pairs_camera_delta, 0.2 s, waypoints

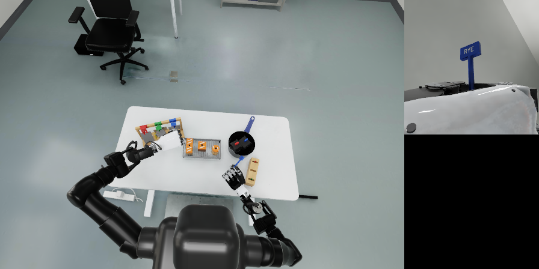R 173 166 991, 10 -91 -39, -55 -38 74, 6, tips -54 123 195, -56 169 188, -63 128 153, -84 130 144, -104 131 134. L -124 35 1011, 27 15 95, 94 -27 -22, 29, tips 38 125 192, 44 182 195, 56 130 159, 76 134 150, 96 137 141. Camera 1147, 2 -43 -90

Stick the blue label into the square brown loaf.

R: position x=-9 y=+2 z=-2 rotation rx=+3.6 ry=+4.0 rz=-4.6 grip=-6 thumb thumb_x=+0 thumb_y=+0 thumb_z=+0 index index_x=+0 index_y=+0 index_z=+0 | L: position x=+4 y=+10 z=-1 rotation rx=-1.5 ry=+1.6 rz=+0.2 grip=-2 thumb thumb_x=+0 thumb_y=+0 thumb_z=+0 index index_x=+0 index_y=+0 index_z=+0
